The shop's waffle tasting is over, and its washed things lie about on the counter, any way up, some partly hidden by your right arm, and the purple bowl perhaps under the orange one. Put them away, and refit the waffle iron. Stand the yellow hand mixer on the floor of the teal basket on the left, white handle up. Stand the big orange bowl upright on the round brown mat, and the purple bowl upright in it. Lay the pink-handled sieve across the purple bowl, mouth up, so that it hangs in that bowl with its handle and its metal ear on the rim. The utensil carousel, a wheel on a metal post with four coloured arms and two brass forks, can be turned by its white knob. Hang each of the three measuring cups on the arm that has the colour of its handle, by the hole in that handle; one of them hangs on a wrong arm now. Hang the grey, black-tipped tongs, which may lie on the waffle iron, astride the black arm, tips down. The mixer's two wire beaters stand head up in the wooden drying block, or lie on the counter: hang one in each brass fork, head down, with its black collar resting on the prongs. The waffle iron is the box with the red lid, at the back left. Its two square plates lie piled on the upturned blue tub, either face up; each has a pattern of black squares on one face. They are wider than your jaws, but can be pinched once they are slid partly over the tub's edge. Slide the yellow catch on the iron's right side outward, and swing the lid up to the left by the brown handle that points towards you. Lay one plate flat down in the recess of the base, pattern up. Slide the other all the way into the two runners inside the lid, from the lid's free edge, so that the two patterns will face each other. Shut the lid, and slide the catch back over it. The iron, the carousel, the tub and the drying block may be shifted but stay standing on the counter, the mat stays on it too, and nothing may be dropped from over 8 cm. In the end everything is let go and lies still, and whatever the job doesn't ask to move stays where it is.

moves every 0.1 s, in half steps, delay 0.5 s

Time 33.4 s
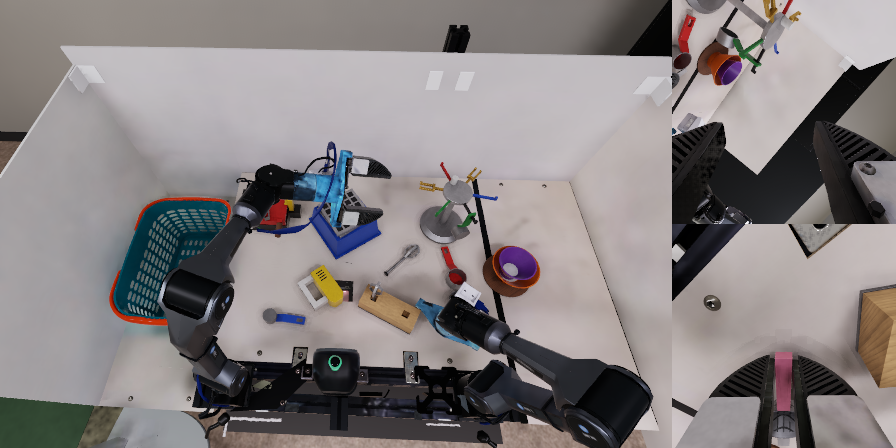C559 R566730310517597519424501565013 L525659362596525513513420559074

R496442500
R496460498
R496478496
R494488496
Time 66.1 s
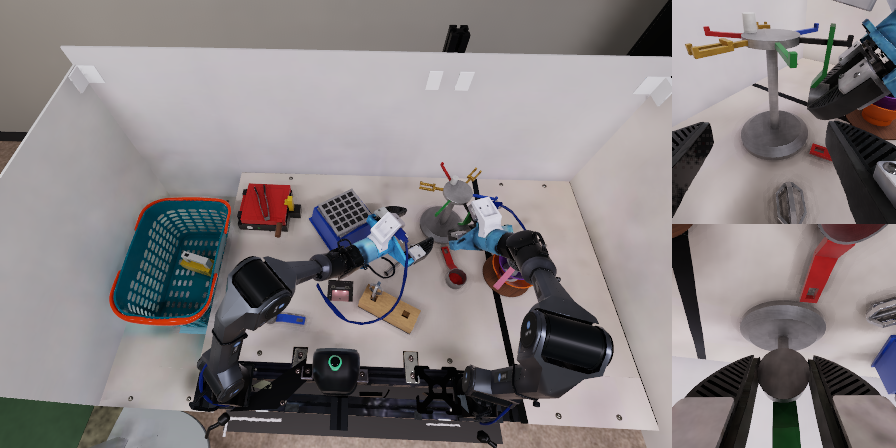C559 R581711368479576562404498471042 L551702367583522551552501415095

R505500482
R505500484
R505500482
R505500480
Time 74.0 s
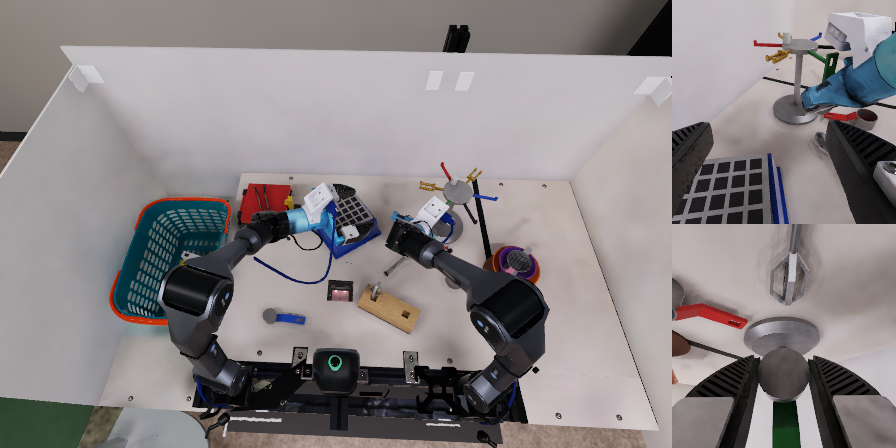C559 R560711369543576549428496570042 L514688372590527535536502407095

R500502504
R500504504
R500504506
R501502508
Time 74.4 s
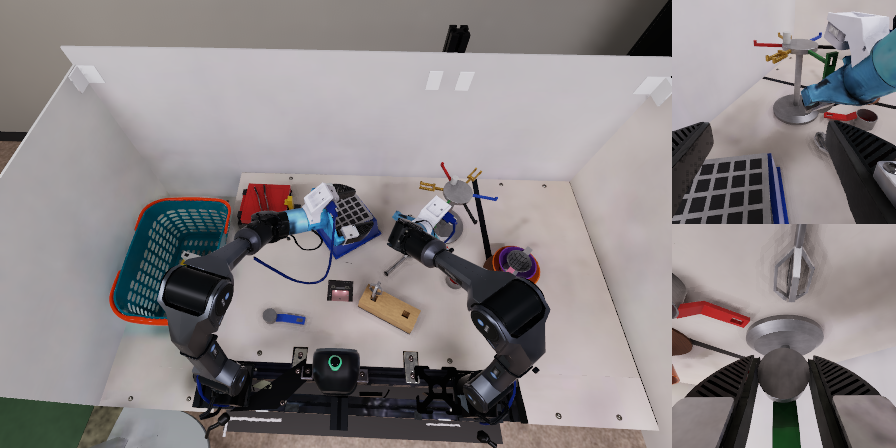C559 R561711369543576548429496570042 L514688372590527535536502407095

R503502508
R501502508
R500502506
R500502506
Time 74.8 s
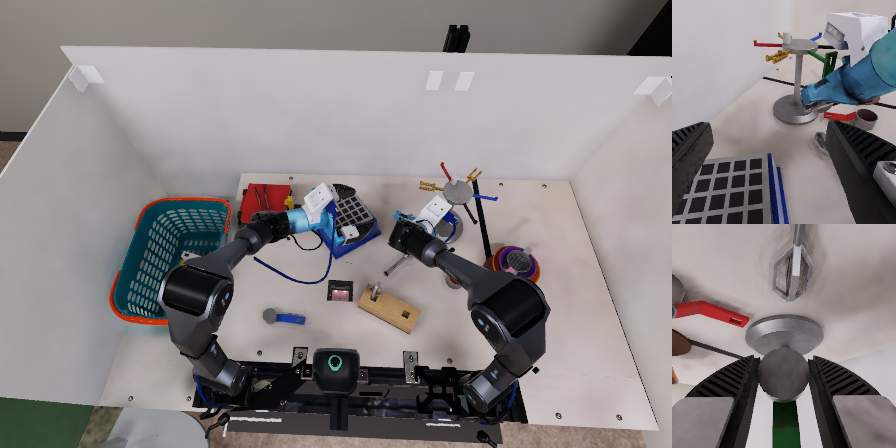C559 R561711370543576548429496570042 L514688372590527535536502407095

R498502506
R498502506
R498502504
R498500504
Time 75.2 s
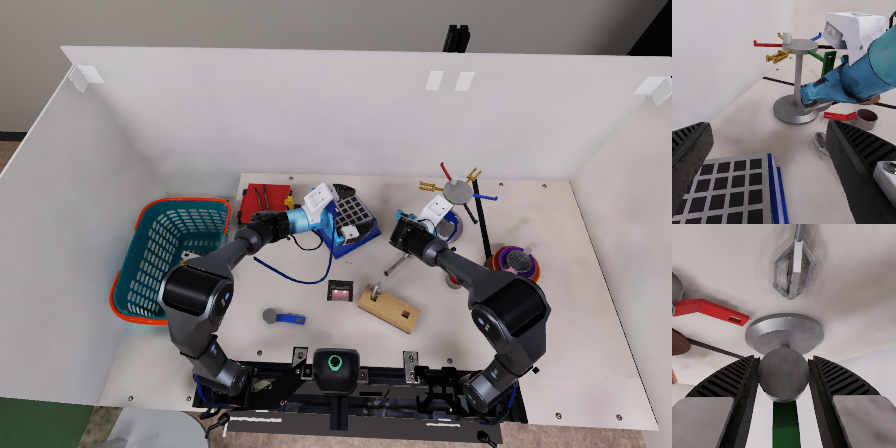C559 R562711370543576548429496570042 L514688372590527535536502407095

R498500504
hold
hold
hold
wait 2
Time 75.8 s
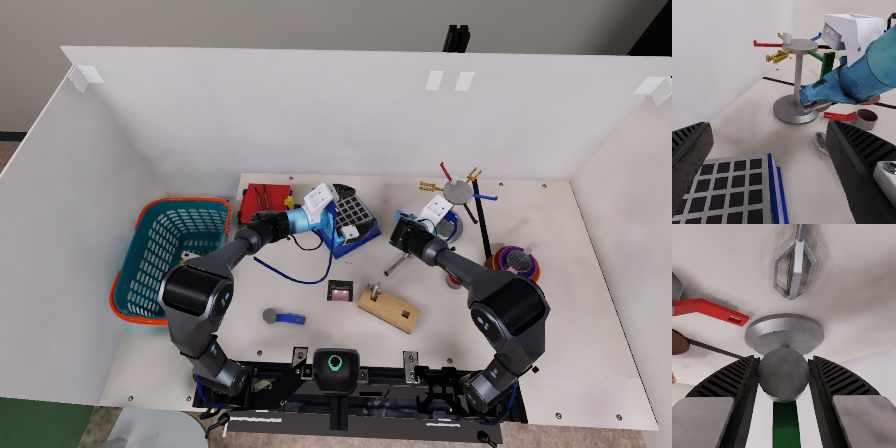C559 R562712371543576548428496570042 L514688372590527535536502407095

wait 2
R504498504
R508498506
R511500509
R511502511
R507502508
R505506508
R505508508
R504506506
R502504502
hold
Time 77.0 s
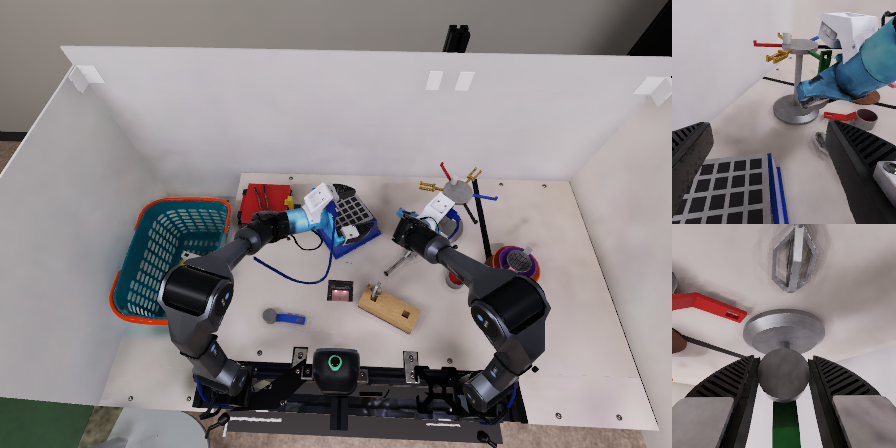C559 R564712372543576548429496570042 L514688372590527535536502407095

hold
R500500500500500500515
R500500498500500500515
R487480485500500500513
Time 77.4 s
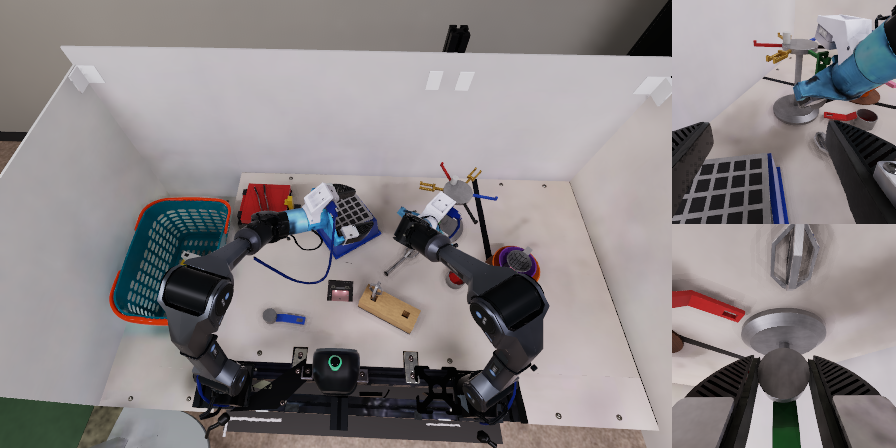C559 R564713374543576548429496570042 L514688372590527535536502407095

R474458470
R471432454496496506500
R472416442493492512500
R476404428491482519500
R479398419491476523500
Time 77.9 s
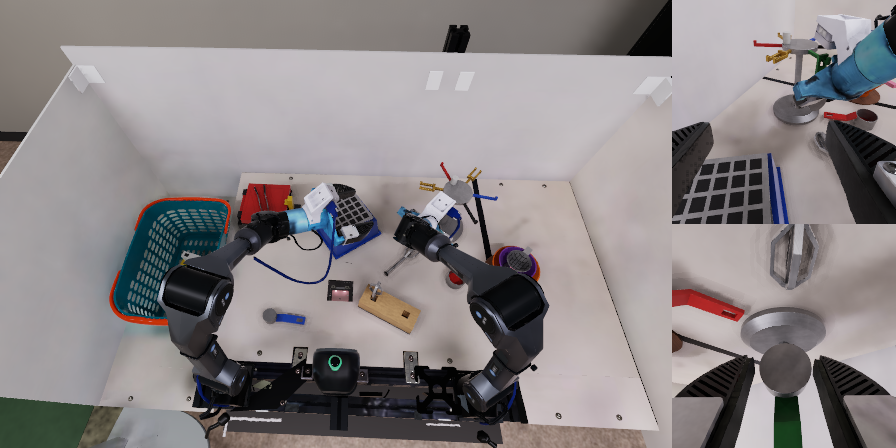C559 R564712374543576549428496570056 L514688372590527535536502407095

R496394442501470516489
R514392471511468509489
R542424531523482489488
R559452578532492474493
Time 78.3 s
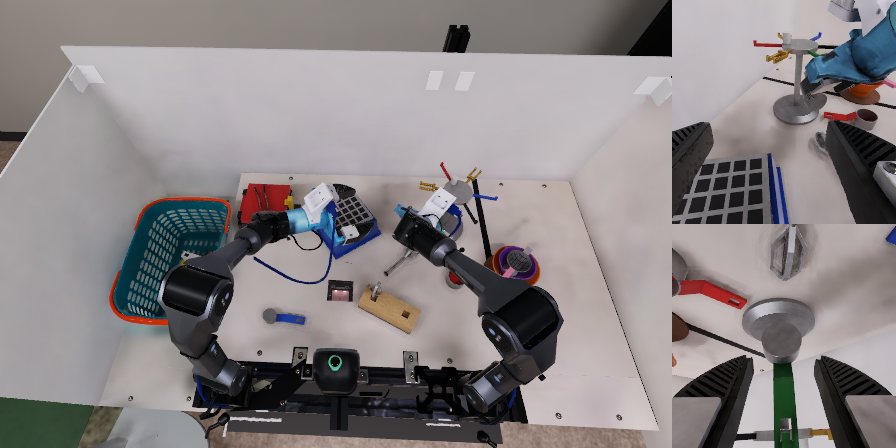C559 R560701369538577551425493566056 L514688372590527535536502407095

R559478614536496464493
R556492630537494460500
R541510617528490464500
R526518600522486467500
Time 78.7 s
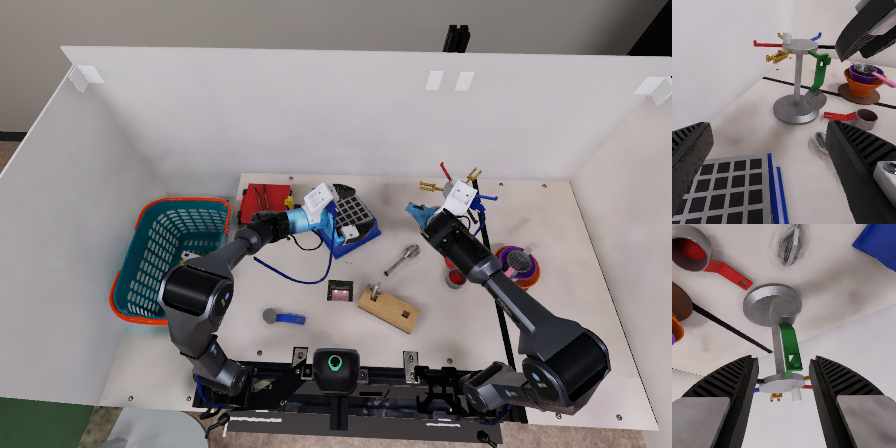C559 R561682361524578558417486554045 L514688372590527535536502407095

R510516559513490481500
R502512526504494492500
R500510504
R500512498
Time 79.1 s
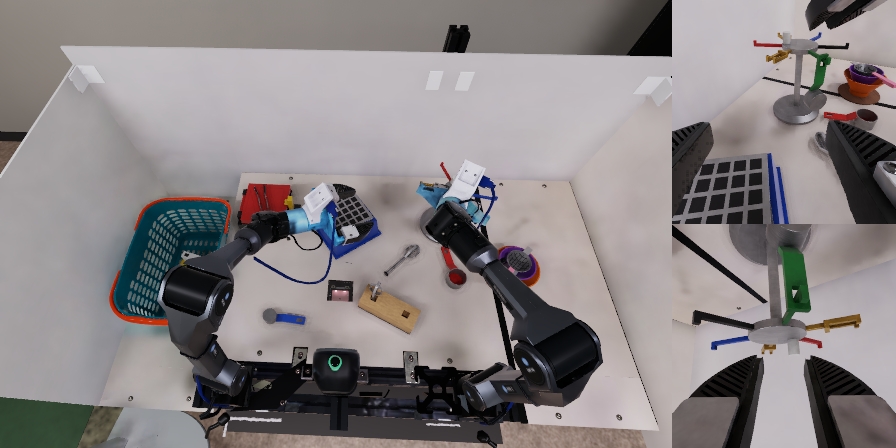C559 R570677379535559573413492548037 L514688372590527535536502407095

R500512496
R500512496
R500510496
R500508496
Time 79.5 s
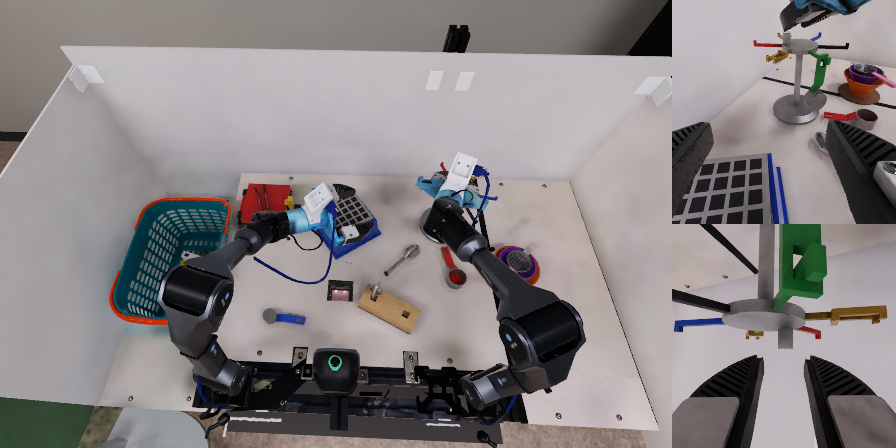C559 R573678389537548579410499543037 L514688372590527535536502407095

R500506498
hold
hold
hold
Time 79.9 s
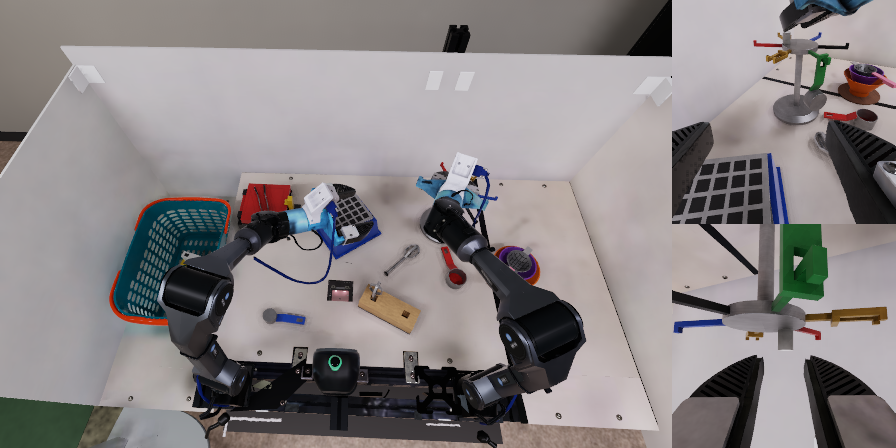C559 R573678389537549579410499543037 L514688372590527535536502407095

hold
R507510516
R514520533
R518524539
R515514543
R506496530506498498500
R501488520506498498500
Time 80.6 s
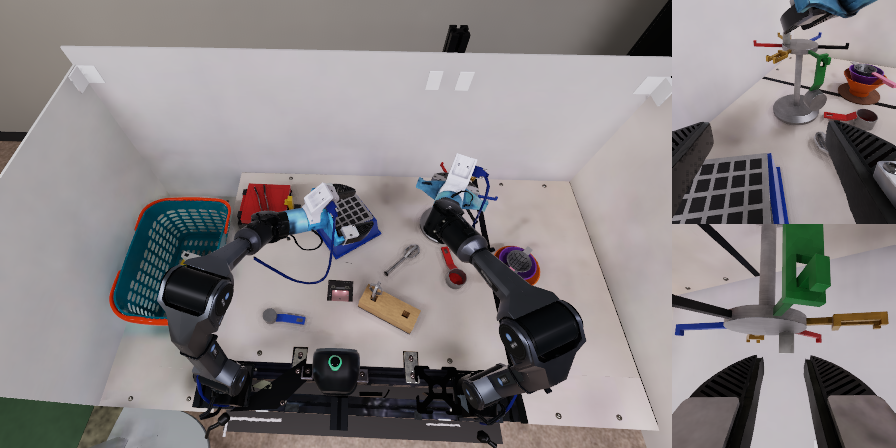C559 R573679389537549579410499543037 L514688372590527535536502407095

R497488512506500500495
R498488508504500500495
R498488508504500500495
R498488508504498498495
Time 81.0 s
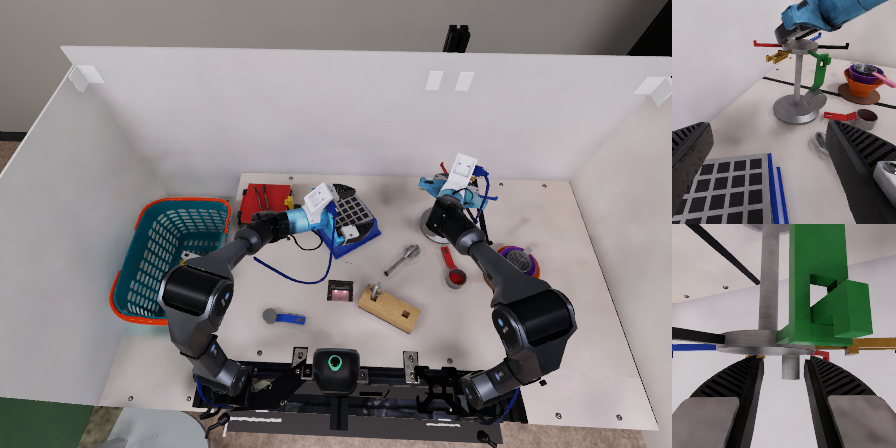C559 R576685394537551578410500543037 L514688372590527535536502407095

R500490506502498498495
R500490504502500500495
R500494502502500500495
R502498500500500500495
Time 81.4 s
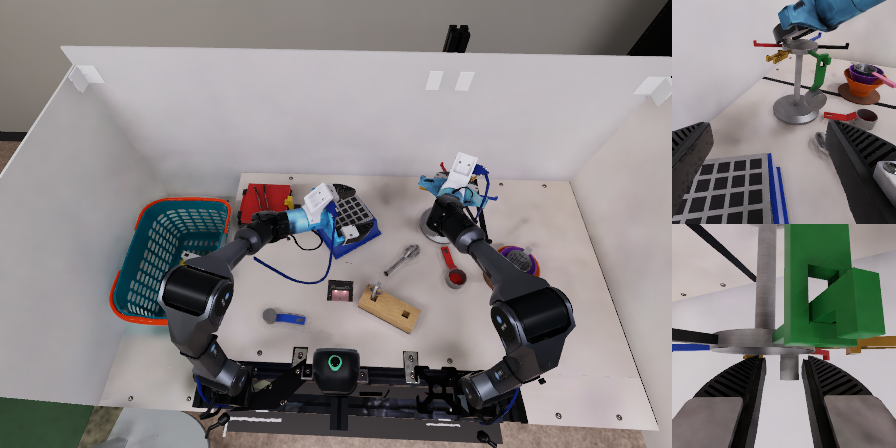C559 R576685395537550578410499543032 L514688372590527535536502407095

R502500500500500500495
R502500500500500498495
R500500498500500500495
R500500498500500500495
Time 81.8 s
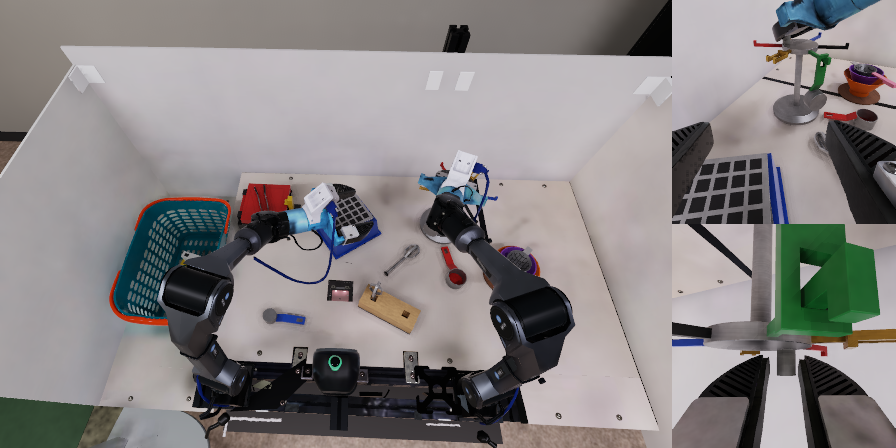C559 R576684396537549579410498543025 L514688372590527535536502407095

R500502498500500500495
R500502498500500500495
R500502498500500500495
R500500498500500500509
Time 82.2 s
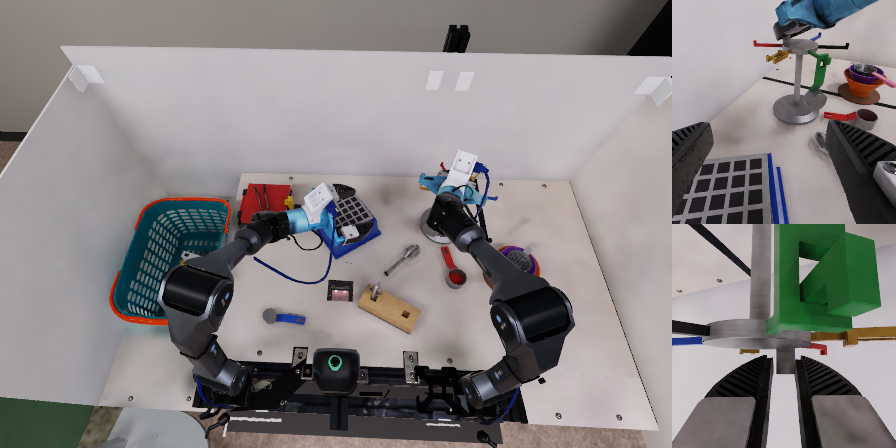C559 R576684396536549579410498543018 L514688372590527535536502407095

hold
hold
hold
hold
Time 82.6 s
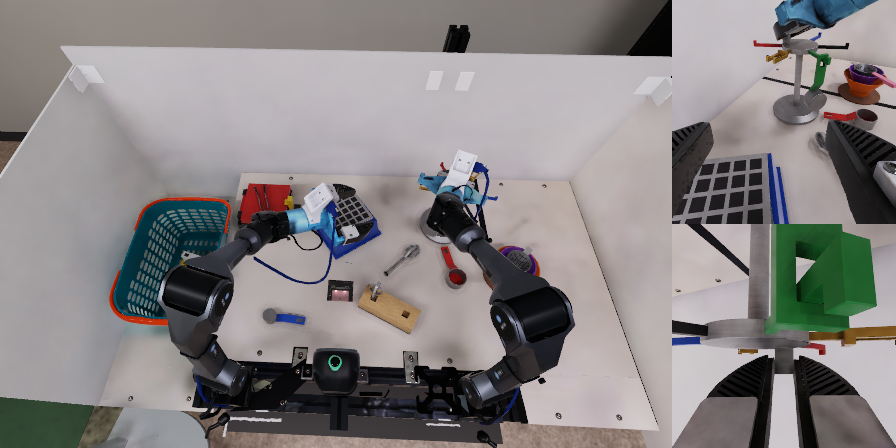C559 R575683396536549579409498542016 L514688372590527535536502407095

R508502502
R514502505
R520502503
R526502502
R526504500
R528502498
